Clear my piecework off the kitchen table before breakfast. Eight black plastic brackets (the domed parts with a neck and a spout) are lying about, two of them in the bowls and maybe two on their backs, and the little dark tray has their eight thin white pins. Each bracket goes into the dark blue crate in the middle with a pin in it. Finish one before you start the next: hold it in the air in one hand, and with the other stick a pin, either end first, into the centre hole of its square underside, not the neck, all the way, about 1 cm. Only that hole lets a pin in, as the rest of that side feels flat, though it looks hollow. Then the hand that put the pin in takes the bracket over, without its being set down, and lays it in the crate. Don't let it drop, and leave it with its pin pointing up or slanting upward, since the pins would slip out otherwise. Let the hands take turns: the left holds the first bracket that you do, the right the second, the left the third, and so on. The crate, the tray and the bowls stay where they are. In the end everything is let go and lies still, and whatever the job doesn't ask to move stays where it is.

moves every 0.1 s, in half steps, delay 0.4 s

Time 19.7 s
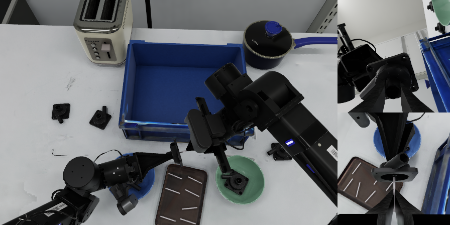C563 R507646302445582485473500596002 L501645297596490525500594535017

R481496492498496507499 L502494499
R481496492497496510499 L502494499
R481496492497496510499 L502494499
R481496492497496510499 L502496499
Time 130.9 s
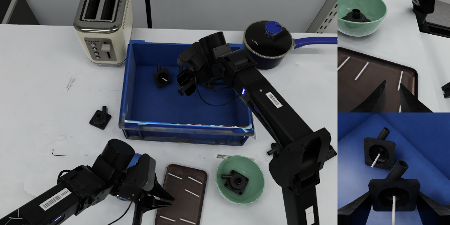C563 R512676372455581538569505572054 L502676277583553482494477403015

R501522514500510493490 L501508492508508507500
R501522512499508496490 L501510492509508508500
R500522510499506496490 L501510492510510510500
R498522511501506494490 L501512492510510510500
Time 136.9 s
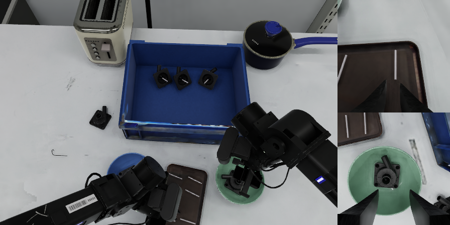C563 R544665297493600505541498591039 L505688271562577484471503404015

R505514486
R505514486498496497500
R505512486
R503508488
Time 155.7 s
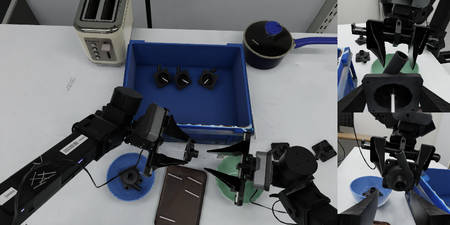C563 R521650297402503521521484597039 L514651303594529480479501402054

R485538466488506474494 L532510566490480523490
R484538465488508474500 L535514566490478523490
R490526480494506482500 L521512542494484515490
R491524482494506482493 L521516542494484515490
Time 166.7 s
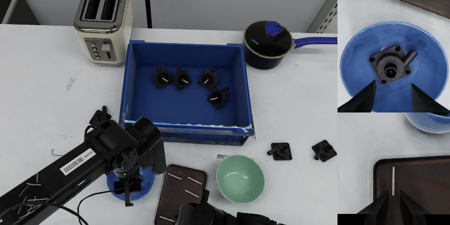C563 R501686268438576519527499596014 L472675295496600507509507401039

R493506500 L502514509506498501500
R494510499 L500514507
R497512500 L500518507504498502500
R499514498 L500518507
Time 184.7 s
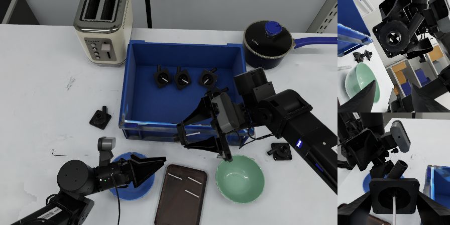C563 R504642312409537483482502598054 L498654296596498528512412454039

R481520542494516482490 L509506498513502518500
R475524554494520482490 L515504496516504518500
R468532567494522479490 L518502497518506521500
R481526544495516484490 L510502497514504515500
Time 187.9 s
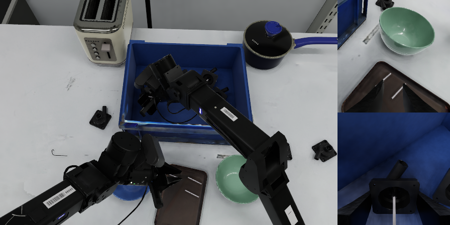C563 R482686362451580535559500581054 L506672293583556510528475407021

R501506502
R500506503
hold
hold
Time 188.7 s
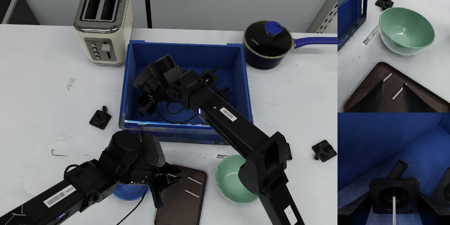C563 R482686363452580536560499580054 L507672293582556510527476407021

R506474498500500500510 L501522492514536515500
R509448496 L500530490515538516500
R527434490499498498494 L500530490514534515500
R542432483498496494494 L498528491512530513500
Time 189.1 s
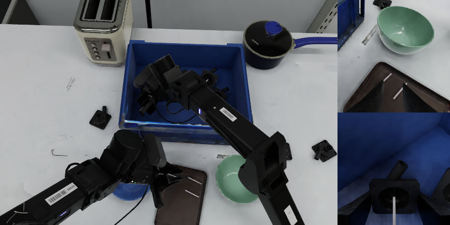C563 R482686363452580536560499580059 L507672293582557507523479405021

R550432483498494494500 L500526493511528512500
R557440480497490492492 L500526493508526511500
R564452475494488492492 L500524493508526511500
R567458472493488490495 L498524491508524511500
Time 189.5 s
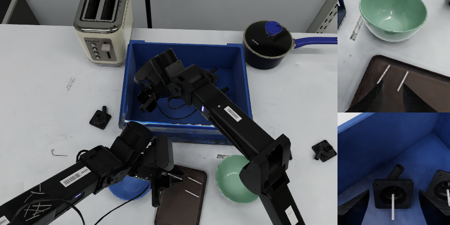C563 R484678362453580536560499580061 L508677293576565495503489401021

R544470479495490494500 L498518494506516508500
R545476476495490494493 L498516494506516508500
R557476472497488492493 L499518496507520510500
R573470470497488492495 L498520494510524513500
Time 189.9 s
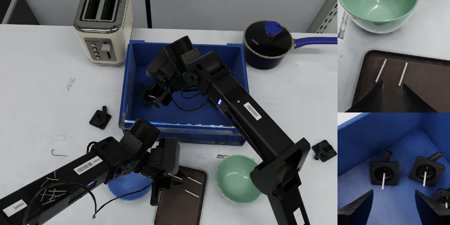C563 R495667360455583533557497582052 L509681292570570487487495401021

R550476480496492495500 L495516494506516511500
R549484478495492494492 L497514492504516509495
R557486470494488492493 L498514494506520511495
R573478468494488492500 L498516494507524512500
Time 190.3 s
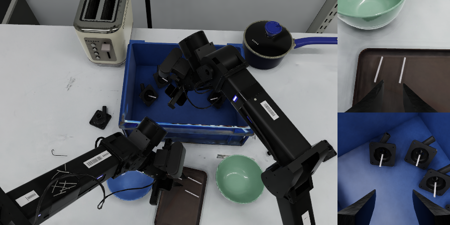C563 R504663356458586529552496585046 L510683291565574483476499403021

R553482478496492495500 L495512494504516509500
R551488474496490495500 L494510492502510506500
R556490468495486494500 L498510494501506504500
R572484466494486492500 L499510496501506504500
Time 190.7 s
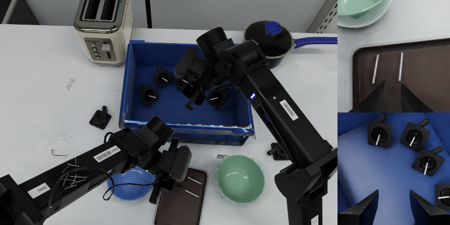C563 R512661353461588526548496587039 L510685291559578480466502406017

R552486476496492495500 L496508495499504506500
R550490473496490495500 L496506495
R556492468495488494500 L496504495
R574488465494488492500 L496504495
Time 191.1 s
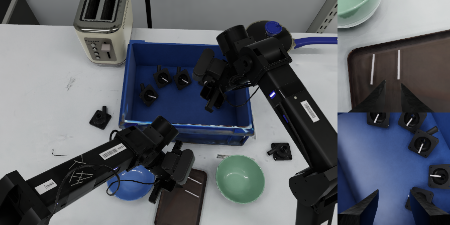C563 R525658350464591523544495590039 L511687291554581478457504410017

R552490473495492496500 L496504495
R548494471495490496500 L498504497
R555496466494488495500 L498502497
R572494463494488492500
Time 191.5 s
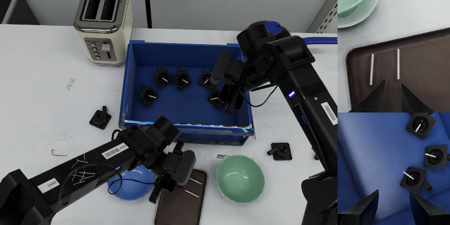C563 R536656346467592520539494592039 L511687290553582478456504410017

R550494470495490496500
R548498471494490495500
R556500465495488494500
R573500460494488492500
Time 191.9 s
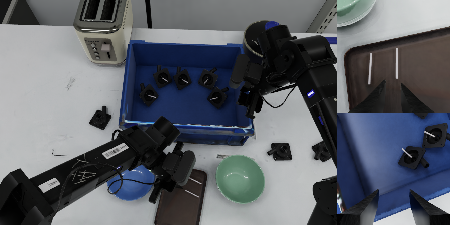C563 R547656343471594516535495594039 L510687290552582477456503410017

R550496470496490495500
R547502472494490495500
R555506466494490495500
R573506460494490492500
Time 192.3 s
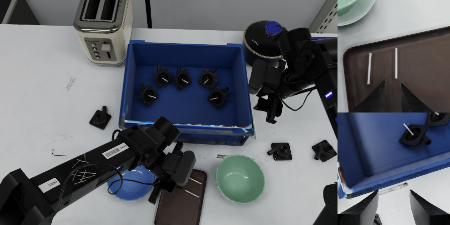C563 R558656339474596513530495595039 L510688290552582477456503410017

R549500468495490494500
R544504469495490494500
R554510465494488495500
R572512463494488492500
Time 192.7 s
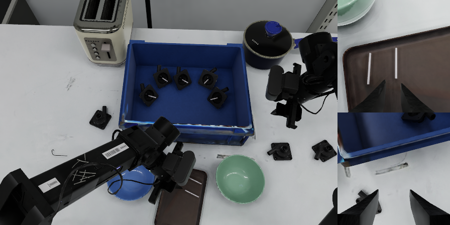C563 R569658336478597510526495596039 L510688290552582477456502410017

R546504471496490495500
R543506470495490496500
R550512467495490496500
R568516461494490492500
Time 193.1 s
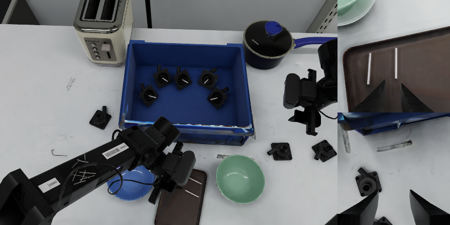C563 R580660332483598508521496598039 L510688290552582477456502410017

R541508472496490495500
R540510473496490495500
R549518468495488496500
R564520465495490494500
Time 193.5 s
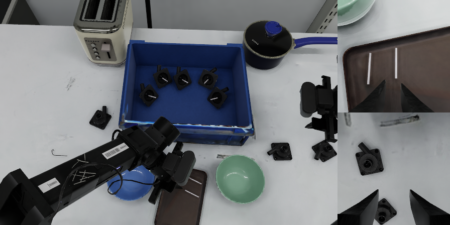C563 R591663328487599505517497599039 L510688290552582477456502410017

R540512473496490495500
R529512476496490495500
R526516478496490498500
R528516477495492496500
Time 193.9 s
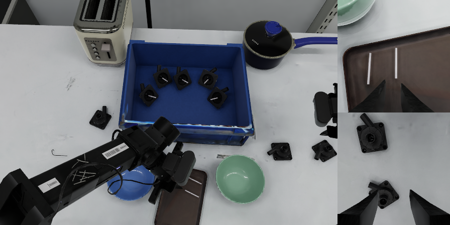C563 R602667324492600502512499599039 L510688290552582477456502410017

R522512479496492498500
R516510481496494498500
R506504485497494500500
R502506486
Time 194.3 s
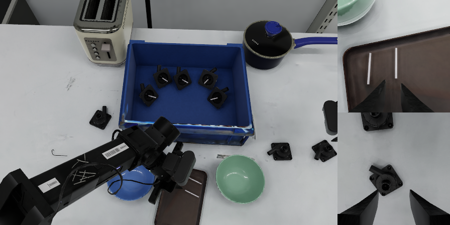C563 R609670321496600501507499600039 L510688290552582477456502410017

R499508486
R501510484
R501510484496498501500
R501510484
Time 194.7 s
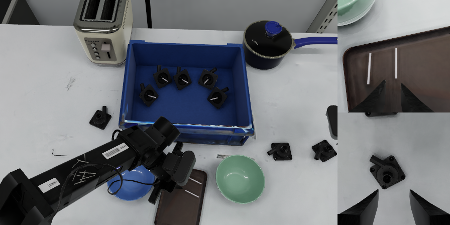C563 R613673320499600500504500600039 L510688290552582477456502410017

R499506486
R496502488
R494498489
R493498488
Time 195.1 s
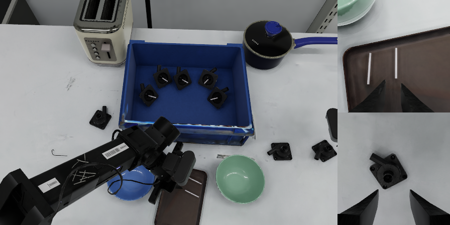C563 R614675319499600500504500600039 L510687290552582477456502410017

R493498488
R493498488
R494498489
R494498492
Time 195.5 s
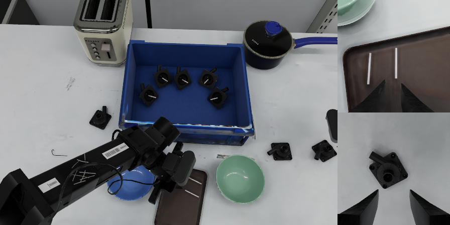C563 R614676319500600500503500600039 L510687290552582477456502410017

R495498496
hold
hold
hold
hold
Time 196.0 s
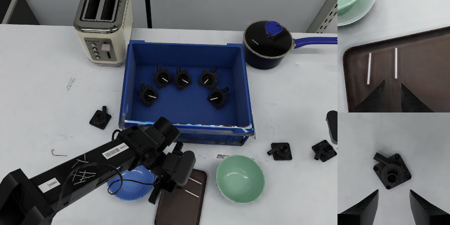C563 R614676318499600498503502600039 L510687290552582477456502410017

R499518498503498498500 L512506493
R499532496505498496500 L523512488
R502526499 L518510491
R504522505505500496500 L513514498
R504524505505500496500 L513516498
R505524504 L513518498
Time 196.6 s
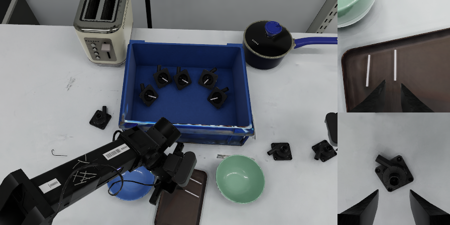C563 R613678316498600498503502600039 L511688289552582476456502410017

R505520504505500496500 L512514499503500500500
R502514503505500496500 L508510501
R504514505 L507512502
R505514504 L505514504
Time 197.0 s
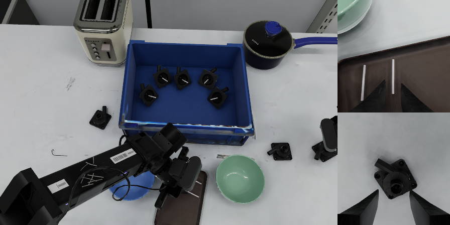C563 R613683316499600500502500600039 L514690287552582476456502410017

R505516504 L502516503
R502514503 L502514503
R502510503 L502508503
R504506502 L501506504
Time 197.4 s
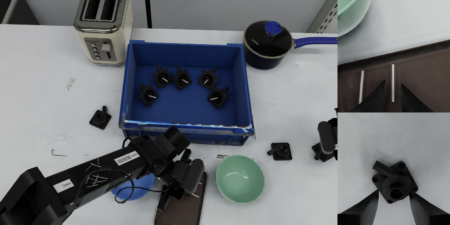C563 R613686316500600502502498600039 L516692286552582476455502411017

R504504502 L501506504
R504504502 L501506504
R504504502 L501506504
R504504502 L501506504
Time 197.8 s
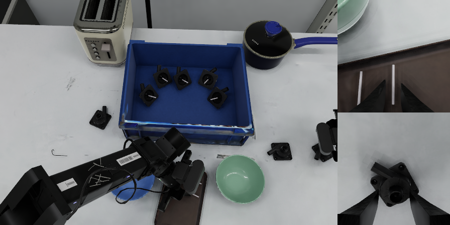C563 R613687316500600503502497600039 L516693286552582476455502410017

R503502500500500497461 L500506503501500502484
R503500500500500497461 L498506504501500502484
R502500499500500500475 L496504498500502503495
R500500500500500500483 L495504496
R498500501500500500483 L495504496
R500500500500500500483 L495504496
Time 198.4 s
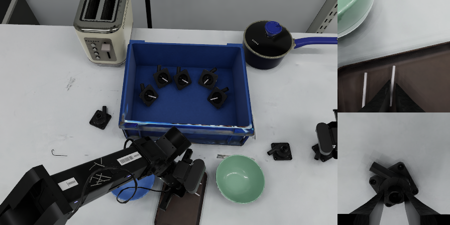C563 R613688317501600503502497600022 L517693287553582477456504410004

L496504498
L495502496
L496502498
L496502498
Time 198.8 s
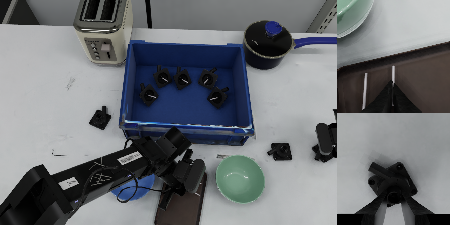C563 R614688316501600502502497600018 L517693287553582477455504411002

L496502498
L496502498
L496502498
L496502498
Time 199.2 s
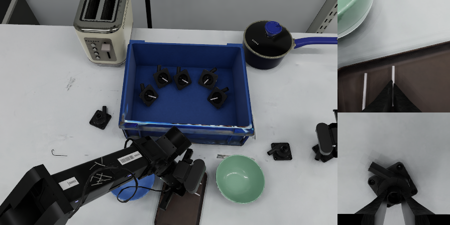C563 R614688316501600502502497600018 L517693287553582477455504411002

hold
R494480499501500504490 L502494503502498499499
R489462498503502510490 L509488508502498496499
R466448495505502524490 L514476512505498494499
R449444488504502535490 L519462516509500488499
R454458489503502530490 L520462517509500486499
R445468486503502530490 L522448516508500484499
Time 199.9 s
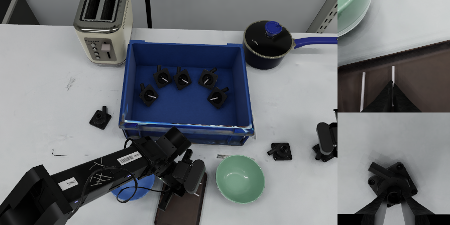C563 R613686317500600503502497600018 L516693287552582477455503411002

R434470485504502532490 L519438516506500485499
R436470488506502531490 L519438516505500486499
R432476486504504532490 L508430521503502488499
R426480485504504535490 L500418527503502488499
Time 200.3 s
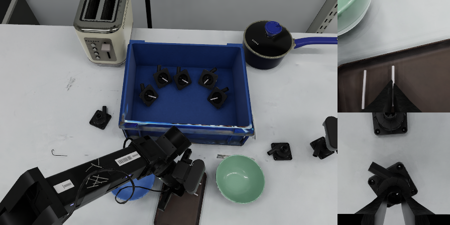C563 R606677315483598505505495600018 L515691287551583478455504411002

R429480486504504532490 L499418528504502485499
R432480486504504532490 L496420528500498480499
R429480486504504532490 L490418530495494476499
R430482487504504532490 L492414533495492474499
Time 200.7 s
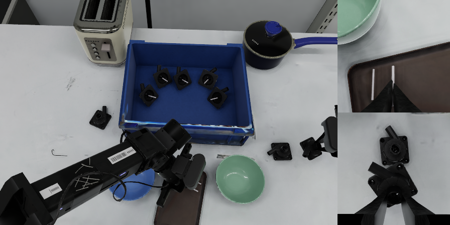C563 R595672313466594509507493600018 L514683289551584479455505411002

R429480488504504532490 L492414533494492472499
R429480488505504534490 L490412533494492472499
R432478489505504534490 L490414533494492472499
R429478488505504534490 L496418528496492471499
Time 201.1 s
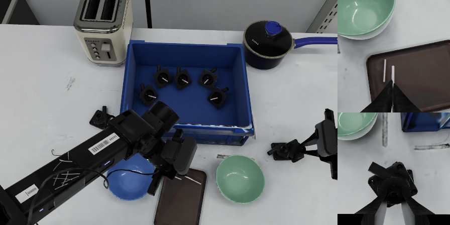C563 R583669310449585512510492599018 L510672294555581479459504409002

R423476488506504535490 L498422527494490469499
R434476492507504532490 L502430523497490472499
R435476494505506534490 L514440515500494477499
R428476491506506535490 L523446510502496479499
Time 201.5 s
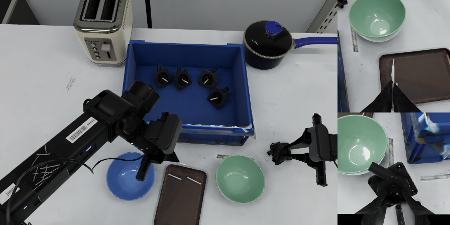C563 R571665307434574515513492599018 L505660300563574479467501406002

R434476492504504532490 L524452509503498480499
R435474494504504532490 L520460507504498485499
R430476490506504535490 L518468507505500486499
R437474492507504532490 L513472508505500486499
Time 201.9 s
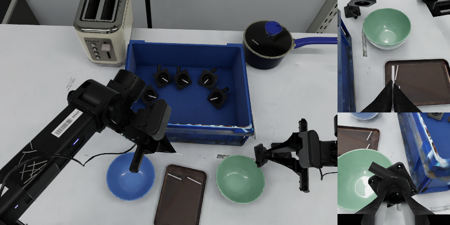C563 R559662305421559518517492598018 L503653303570568479473499404002

R438472497505504534490 L513472508508500487499
R432472496505504536490 L513472508508502487499
R439470498506504531490 L514472509508502487499
R438466501507506532490 L510478507504502489499
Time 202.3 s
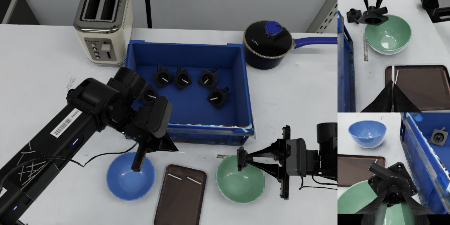C563 R546659302412543521520493598018 L504651303572566479474498403002

R438470501507506532490 L506488505504500492499
R445470504506506531490 L504494502
R472472509507506520490
R476476508507506520490
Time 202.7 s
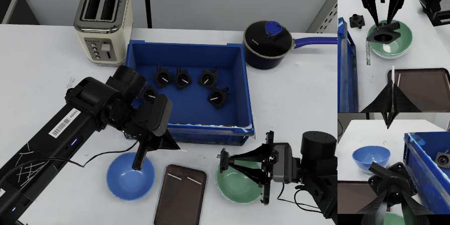C563 R535657299406524523522495597018 L506648303574564480474500404002

R472482506507506522490
R472480506507506522490
R480474507508506521490
R485478506508504517490
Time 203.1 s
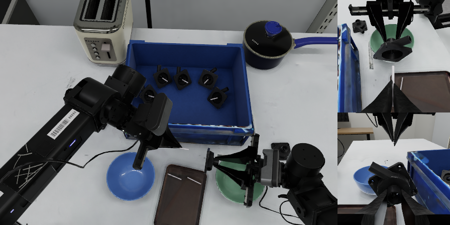C563 R526654299403510524524497597018 L506647304576563481474503404002

R486482505507504512490
R486484505506504511490
R486486505506504511490
R486486505504504509490
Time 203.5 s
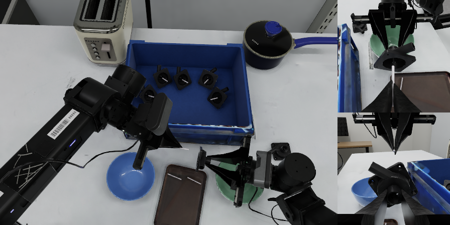C563 R521653299403498526526499597018 L507647304576562481474503404002

R494486505505504506490
R499488506504504505490
R501490504505502504490
R501490502
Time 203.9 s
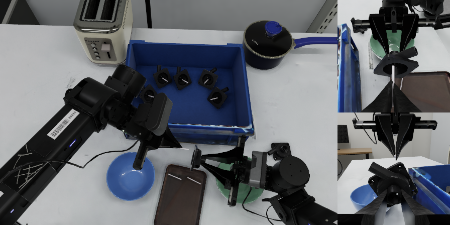C563 R518652299404493526526499597018 L507647304576562481474503404002

R501490502
R501490502
R501492502
R501496502
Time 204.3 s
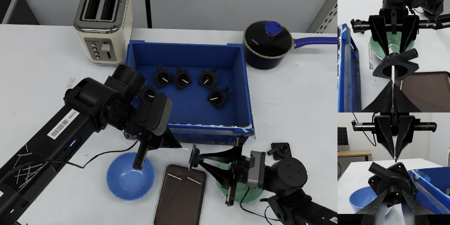C563 R518652300404492527527499596018 L507647304576562481474503404002

hold
hold
hold
hold
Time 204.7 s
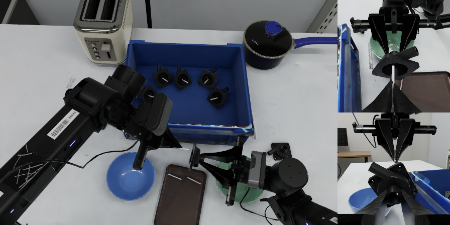C563 R518651300404490527527498596018 L507647304576562481474503404002

R500500500470498507490 L496508501502500513499
R500500500442496516490 L493514500506498525499
R500502500428494521490 L491524502508498534499
R500502500432494519490 L493526500507496532499
R499500498446494515490 L493524500505496526499
